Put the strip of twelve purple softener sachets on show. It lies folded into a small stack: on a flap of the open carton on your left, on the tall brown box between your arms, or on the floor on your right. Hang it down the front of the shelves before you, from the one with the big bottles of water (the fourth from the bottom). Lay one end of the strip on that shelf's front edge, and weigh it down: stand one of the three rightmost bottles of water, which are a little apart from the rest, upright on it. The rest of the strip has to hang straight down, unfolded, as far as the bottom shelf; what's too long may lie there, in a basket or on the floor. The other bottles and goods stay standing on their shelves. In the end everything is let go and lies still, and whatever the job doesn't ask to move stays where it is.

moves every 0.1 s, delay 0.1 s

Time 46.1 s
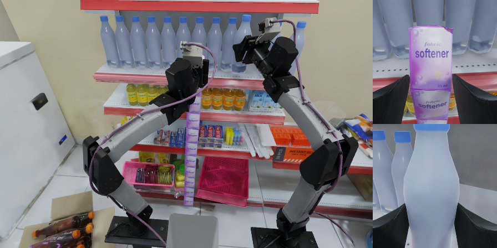C537 R550560455467465587593500536053 L509579440517480597599501483057

L505500517491500502490
L507502523489501502490
L508501524489501501490
L509500522490501500490
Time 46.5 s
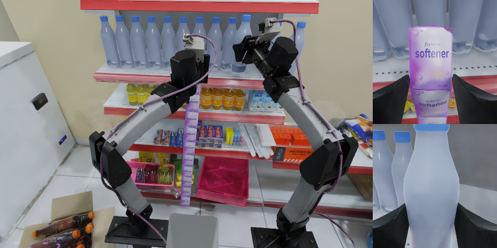C537 R550560455467465587593500536053 L509579446516492598599504485057

L508499514492502498490
L506498509495502498490
L504500502497501498490
L503503499
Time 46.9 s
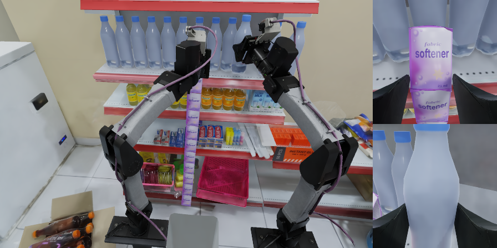C537 R550560455467465587593500536053 L511578450516500599599502484057

L501508492
L500510486
L497512480
L495512476
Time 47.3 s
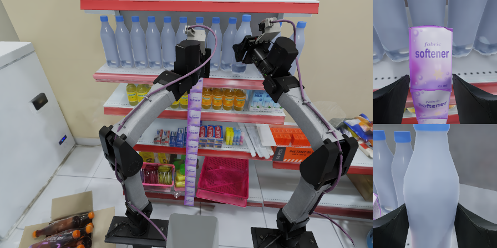C537 R550560455467465587593500536053 L511579449517500599599501483057

L493510475
L491508475
L491509474
L491510474
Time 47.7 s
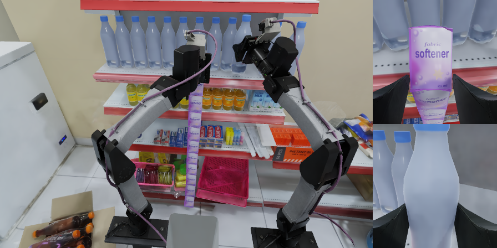C537 R550560455467465587593500536053 L511580442518500598598501482057

R496499500500497500490 L491515474500498501490
R492499500500494500490 L491519474501498501490
R483499501500488500490 L491527476504498501490
R476501502499483500490 L491532480506497501490
